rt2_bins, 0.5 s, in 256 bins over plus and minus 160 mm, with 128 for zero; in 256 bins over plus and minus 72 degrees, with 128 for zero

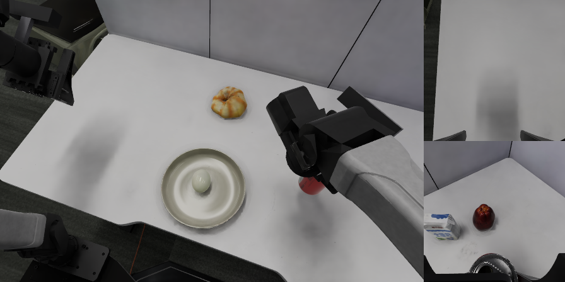R 298 -191 179, 56 -50 -66, -64 -76 3, 55. L 274 397 203, 41 -1 -91, -1 -100 0, 74. Camera 24 -37 669, 46 14 -88, 29 -96 0

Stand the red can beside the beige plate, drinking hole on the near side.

0 115 208 128 129 128 186 91 128 128 128 128 128 128 0
